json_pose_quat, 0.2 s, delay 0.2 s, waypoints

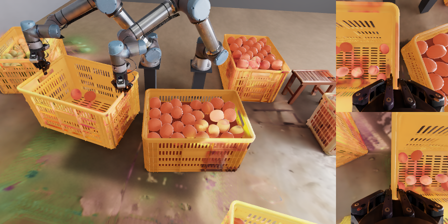R 334 -857 379, 11 -2 -99, 27 96 1, 14. L 495 -296 382, -1 1 -100, 28 96 1, 14. Camera 1460 4 1199, -72 -2 -70, -6 100 3
{"right": {"position": [0.334, -0.857, 0.379], "rotation": [0.058, 0.137, 0.989, -0.001], "gripper": 0.014}, "left": {"position": [0.495, -0.296, 0.382], "rotation": [0.005, -0.139, -0.990, -0.005], "gripper": 0.014}}

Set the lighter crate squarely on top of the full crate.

{"right": {"position": [0.344, -0.856, 0.539], "rotation": [0.058, 0.131, 0.990, -0.006], "gripper": 0.000}, "left": {"position": [0.505, -0.295, 0.542], "rotation": [0.002, -0.135, -0.991, -0.001], "gripper": 0.000}}
